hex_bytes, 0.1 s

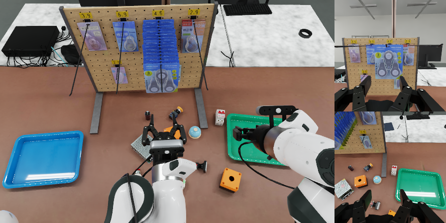R 265 624 340, -4 77 64, 100 0 6, 66. L -13 613 379, -6 0 100, 100 1 6, 66. Camera 1010, 0 84 55, 100 0 0

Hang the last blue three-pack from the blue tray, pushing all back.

8008008008008008004517FC7FD80480080080042B
